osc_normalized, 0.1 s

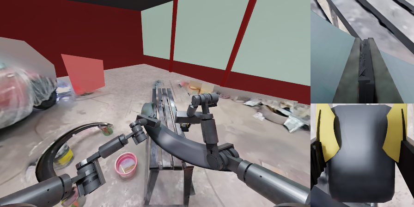R 633 -219 1030, 34 -2 -94, -6 -100 0, 51. L 744 -2 1008, 75 -43 -50, -50 -87 0, 0. Base. Camera 53 -2 1592, 85 0 -53, 0 -100 -1

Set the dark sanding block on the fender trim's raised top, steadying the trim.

[-0.004, 0.007, 0.015, 0.005, -0.001, 0.001, 0.09, 0.000, 0.000, 0.000, 0.000, 0.000, 0.000, 1.00, 0.000, 0.000, 0.000]
